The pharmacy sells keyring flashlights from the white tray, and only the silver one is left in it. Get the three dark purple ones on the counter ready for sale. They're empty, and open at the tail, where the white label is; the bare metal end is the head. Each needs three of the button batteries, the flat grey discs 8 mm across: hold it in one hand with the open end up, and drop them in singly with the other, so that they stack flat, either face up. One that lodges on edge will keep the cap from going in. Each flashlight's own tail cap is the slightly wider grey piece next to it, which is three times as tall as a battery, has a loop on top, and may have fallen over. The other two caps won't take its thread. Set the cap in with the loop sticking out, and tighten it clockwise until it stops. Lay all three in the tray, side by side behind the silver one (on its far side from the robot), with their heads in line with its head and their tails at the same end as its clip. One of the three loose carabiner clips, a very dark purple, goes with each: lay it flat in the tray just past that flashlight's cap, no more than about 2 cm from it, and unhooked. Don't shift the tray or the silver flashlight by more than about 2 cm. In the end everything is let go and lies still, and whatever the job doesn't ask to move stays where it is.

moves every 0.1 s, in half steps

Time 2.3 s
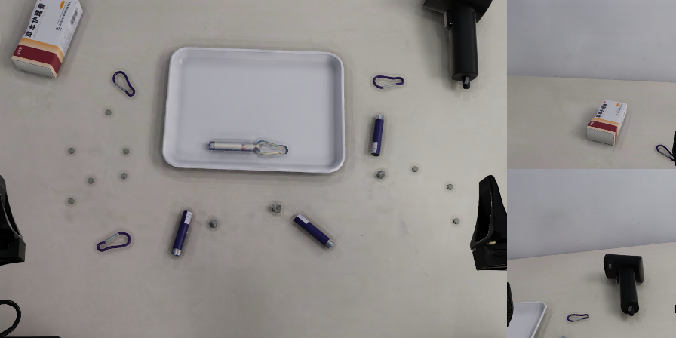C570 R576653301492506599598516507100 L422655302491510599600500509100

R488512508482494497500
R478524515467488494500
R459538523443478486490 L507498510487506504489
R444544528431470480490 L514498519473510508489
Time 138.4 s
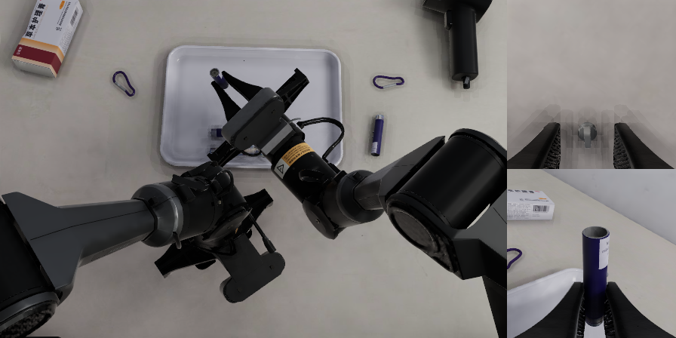C570 R492690349438516577572474564012 L490709295499600499418498442031

hold
hold
R500500500500500500490 L500500500498500501485
L500500500498500501485
L501500502499500498491
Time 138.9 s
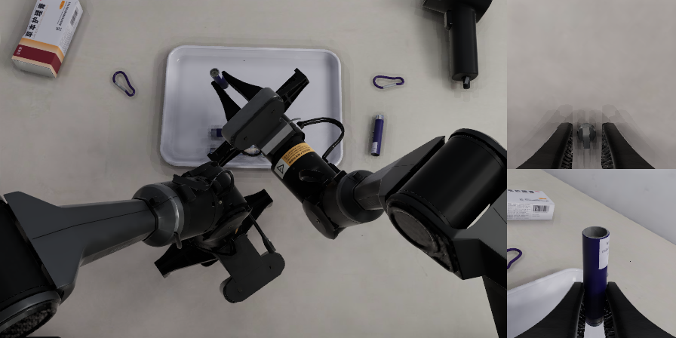C570 R492690349438516577572474564012 L490710295498600499418498442017

L503498501
L503498501
hold
L502498499500500500484
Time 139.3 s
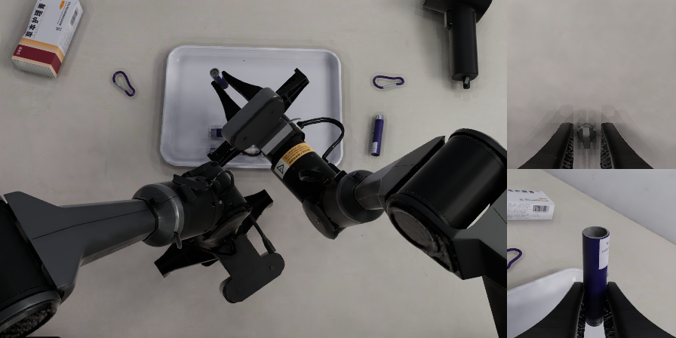C570 R492690349438516577572474564012 L490710295498600499418498443010

L502498499500498500484
hold
hold
hold
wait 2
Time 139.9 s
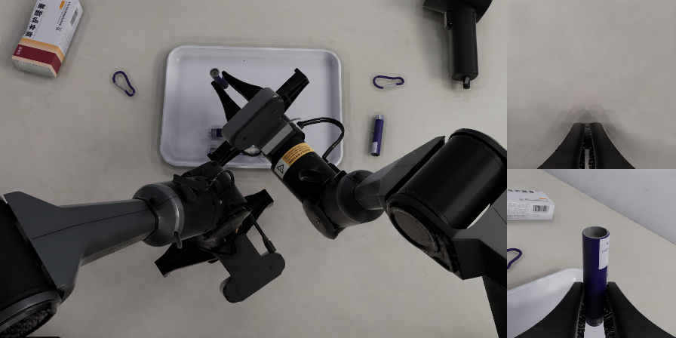C570 R492690349438516577572474564012 L490710295498600499418498443003

hold
L495476497
L487450493500498500498
L450432476500476500498
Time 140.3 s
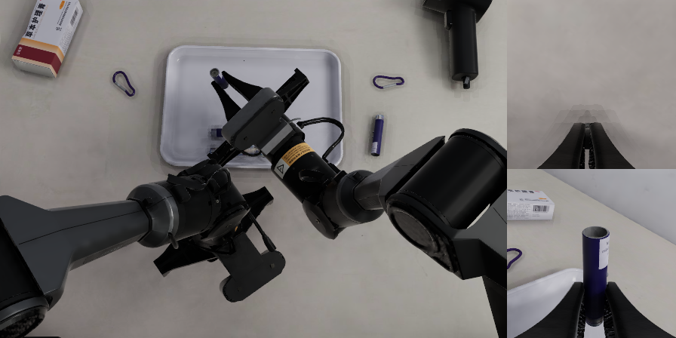C570 R492690349438516577572474564012 L490705295500600500419500441003

L413424458498454501498
L408426489501422497498
L420426527505400494498
L459428582507386487498
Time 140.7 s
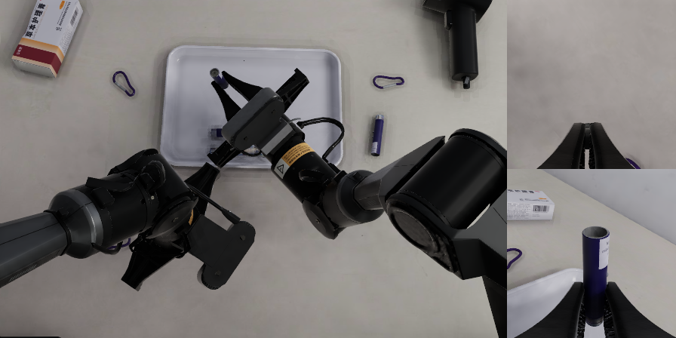C570 R492690349438516577572474564012 L479693296504600503451504413003

L482428617510382484498
L501428638510382480498
L505430643508382479498
L506440639503384476498
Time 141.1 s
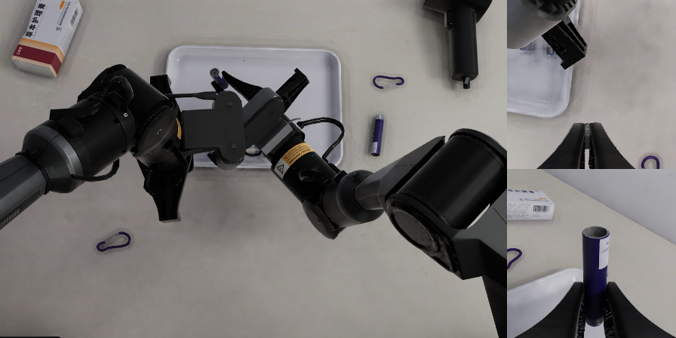C570 R492690349438516577572474564012 L480680319512598515518513402003

L506444634500386473498
L519460614499414477498
L532476595497440484498
L546492572496470493498
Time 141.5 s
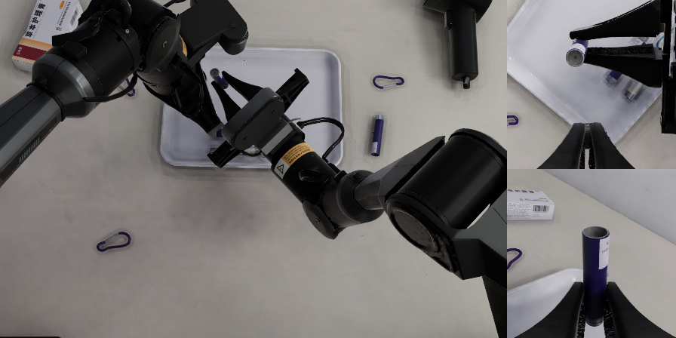C570 R492690349438516577572474564011 L483673337514596522560509421003

L553502555495486497498
L537506530496496499498
L519508509
L505506496
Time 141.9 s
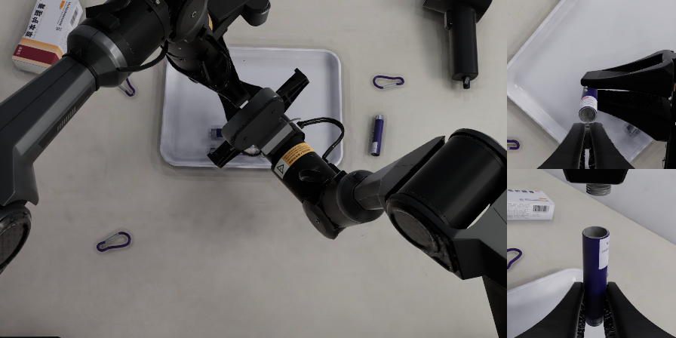C570 R492690349438516577572474564011 L489673344515596522565508424003

L503504495
L503504495
L503504495
L501504496
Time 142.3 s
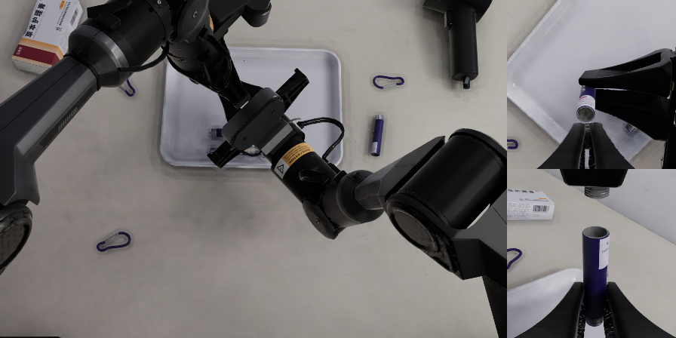C570 R492690349438516577572474564011 L489674344514597521564507424003

hold
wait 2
L500502500497482497498
L501504502494464494498
L501508504489432485498
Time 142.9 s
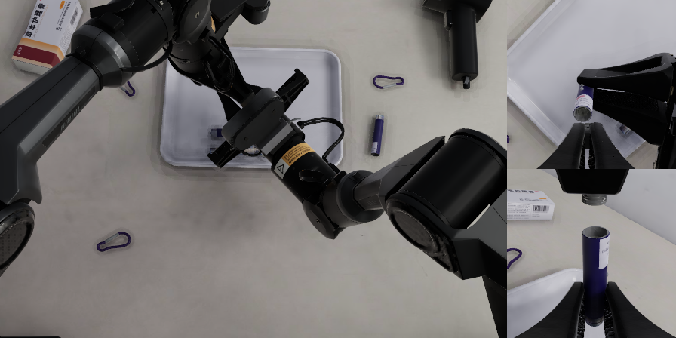C570 R492690349438516577572474564011 L489674344514597521570505428003

L500508506487410479498
L500510508484396476498
L501510510483392474498
L501508510486408477498
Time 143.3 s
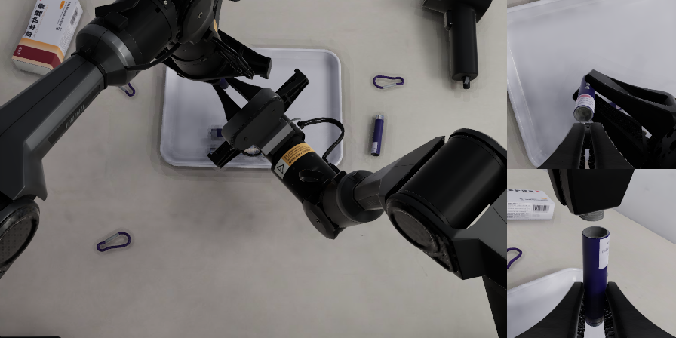C570 R492690349438516577572474564011 L490676343513597520597491479003

L501506510490424482498
L501506510494454489498
L500506508498476494498
L499508509501492497498
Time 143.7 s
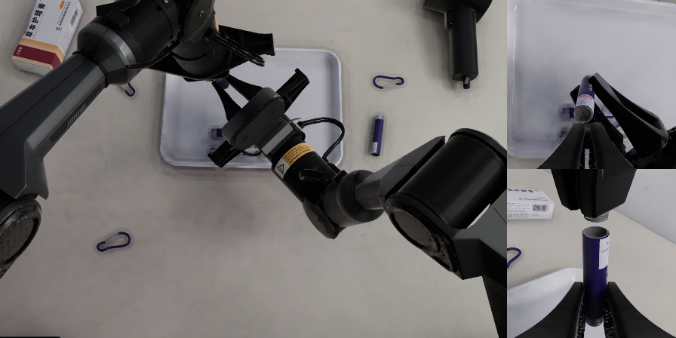C570 R492690349438516577572474564011 L491676344513597520599485505003

L499512509
L499514509
L499516509
L498520507
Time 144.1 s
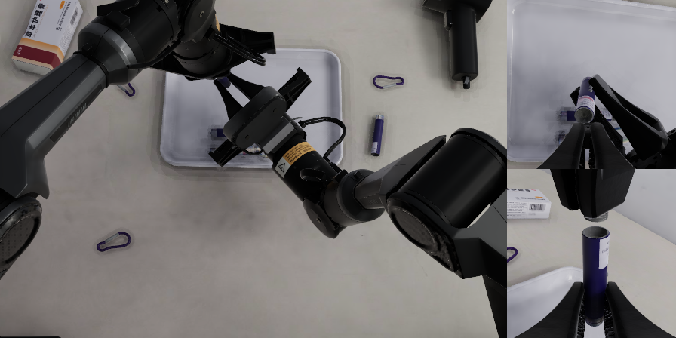C570 R493690350439516577573474563011 L491676344514597521599484505003

L498522507
L497524505
L497526505
L499522503
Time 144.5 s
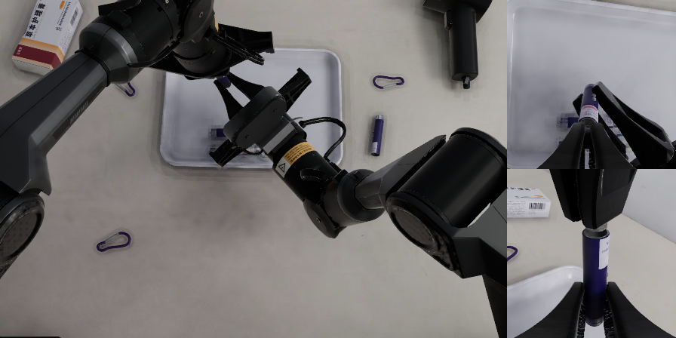C570 R493690350439516577573474563011 L491678346514597521599484506003

L498516501
L497510499
L497508499
L497508499
L497508499
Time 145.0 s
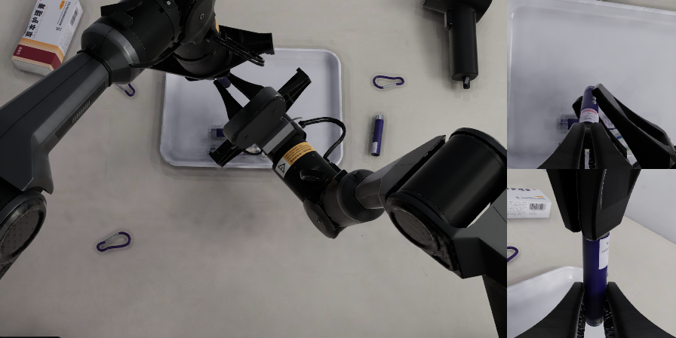C570 R493690350439516577573474563011 L491679346514597521599484506003

L497506499
L497504499
L497504499
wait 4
L497500499501512504507
L497500499504524507500
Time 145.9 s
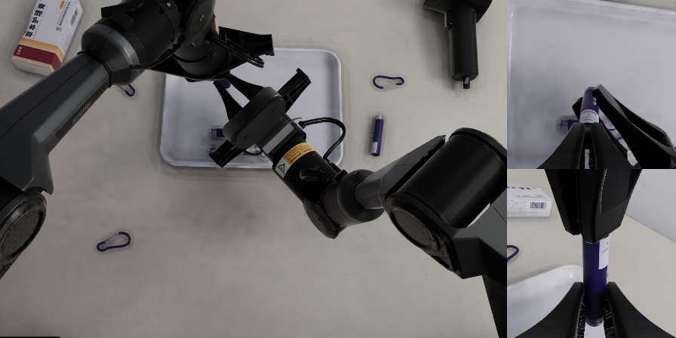C570 R493691350439517577573474563011 L491679346514597521599485504003

L497502499506540511500
L497500499508550512500
L497498499512572517500
L497498499515590522500
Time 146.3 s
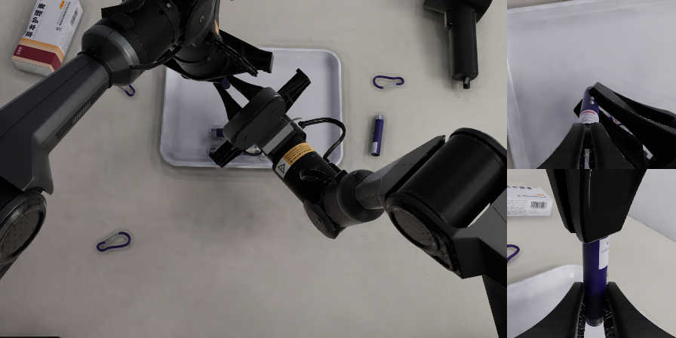C570 R493691349439517577573474564011 L491680346514597521596491475003

L497496499519612528500
L496494499520624531500
R501496502 L497494499523634533500
R500496500 L496494501523636533500
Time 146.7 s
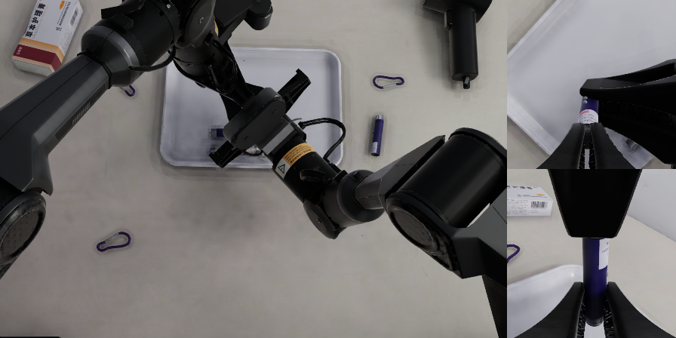C570 R493691349439517577573474564011 L490680346515597521567505426003

L496494501522622529500
L496496501519606526500
L498496501514568517500
L496494501508540512507
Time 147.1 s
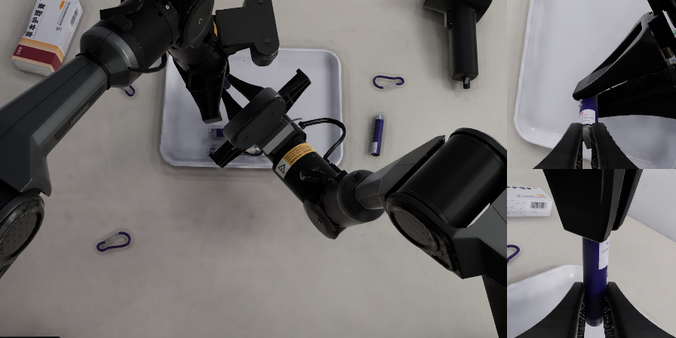C570 R493691349439517577573474564011 L490680346515597521516518403006

L496494501504520507500
L496494499504514505500
L496494499504512505500
L496496499503512503500
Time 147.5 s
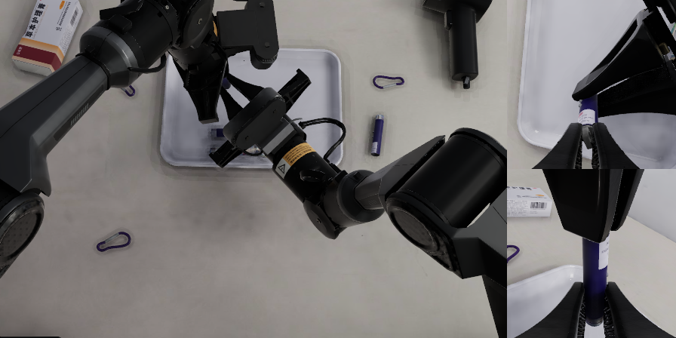C570 R493691349439517577573474564011 L490680346516597521512519403006

L497496499503510503500
L497496499501506504507
hold
hold
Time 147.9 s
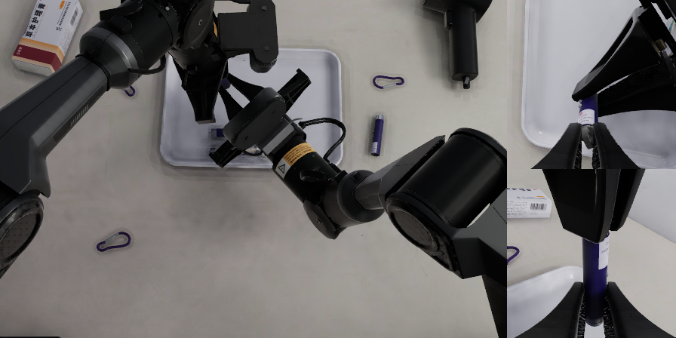C570 R493690349439516577573474563011 L490679346515597521507520402007

hold
hold
hold
L499496503499496498514
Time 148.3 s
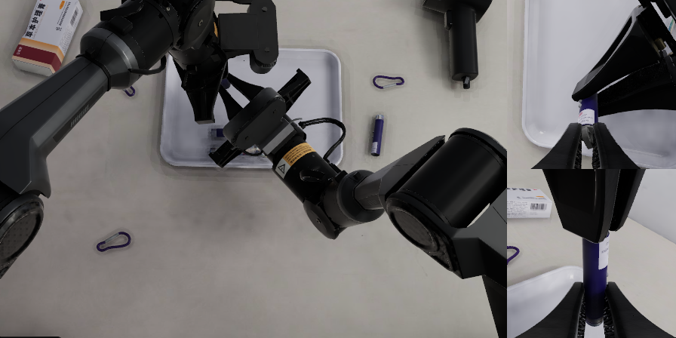C570 R493690349439516577573474563011 L490679346515597521506520402009

L499494503499496498510
L497476497
R500506500 L495456491
R500506500 L479446467
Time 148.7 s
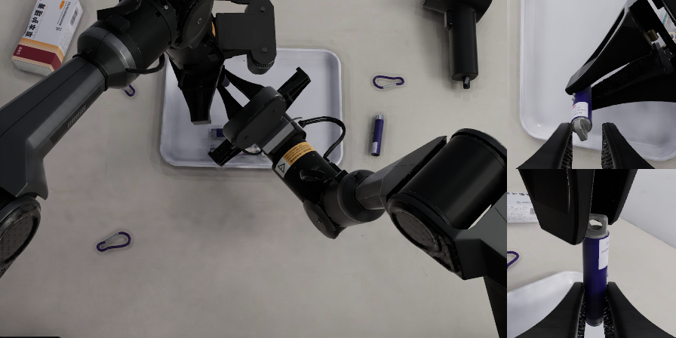C570 R492689349438515577573474563011 L488677344513597520505519402017

R500508500 L467442448
R500506500474504510490 L447470418499494498500
R502506499451510524490 L434500397494490500500
R502504499422520539490 L429542392485482505508
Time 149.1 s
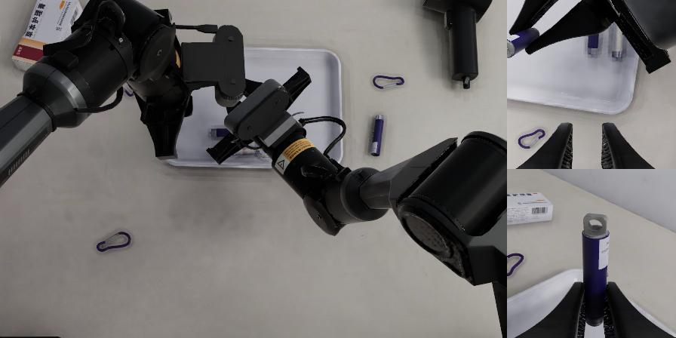C570 R492689349439519577575483564011 L480672331511598517506516402017

R502506499406526546490 L436566403481474506508
R501508497397534551490 L441582412479470507511
R502512493395540552490 L443588413480468508507
R506516492394546550490 L455572430483474507507
